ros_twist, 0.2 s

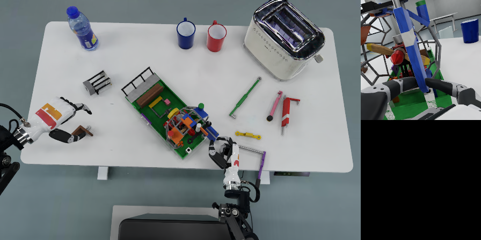R 400 -114 92, 71 70 -2, 67 -69 -27, 9, tips -8 116 202, -9 150 204, -16 119 145, -37 123 145, -55 128 144. L 402 287 224, -1 -55 -83, 91 -36 22, 62, tips -16 104 186, -13 192 188, 1 134 131, 21 141 129, 39 150 128. Camera 182 -12 1023, 29 1 -96, 4 -100 0

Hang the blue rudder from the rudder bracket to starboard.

right_twist: {linear: {x: 0.000, y: -0.001, z: -0.023}, angular: {x: 0.01, y: 0.01, z: -0.01}}
right_gripper: {position: 0.000}
right_thumb: {thumb_x: 0.000, thumb_y: 0.000, thumb_z: 0.000}
right_index: {index_x: 0.000, index_y: 0.000, index_z: 0.000}
right_middle: {middle_x: 0.000, middle_y: 0.000, middle_z: 0.000}
right_ring: {ring_x: 0.000, ring_y: 0.000, ring_z: 0.000}
right_little: {little_x: 0.000, little_y: 0.000, little_z: 0.000}
left_twist: {linear: {x: 0.000, y: 0.000, z: 0.000}, angular: {x: 0.00, y: 0.00, z: 0.00}}
left_gripper: {position: 0.068}
left_thumb: {thumb_x: 0.000, thumb_y: 0.000, thumb_z: 0.000}
left_index: {index_x: 0.000, index_y: 0.000, index_z: 0.000}
left_middle: {middle_x: 0.000, middle_y: 0.000, middle_z: 0.000}
left_ring: {ring_x: 0.000, ring_y: 0.000, ring_z: 0.000}
left_little: {little_x: 0.000, little_y: 0.000, little_z: 0.000}
